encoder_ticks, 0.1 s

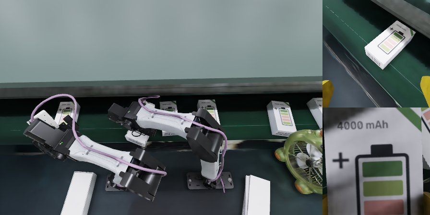R joints 63 104 83 -61 26 85, 233 114 133, 46 -9 -89, -39 -91 -11, 90. L joints 67 57 48 -29 16 11, 162 449 225, 55 59 -59, 74 -67 2, 94. Camera -138 28 849, 54 0 -84, -2 -100 -1
2763,3234,2998,1357,2349,3019,90,2813,2697,2594,1718,2232,2174,94

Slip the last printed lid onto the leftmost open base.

2764,3261,2987,1425,2361,3025,50,2813,2697,2594,1718,2232,2174,94
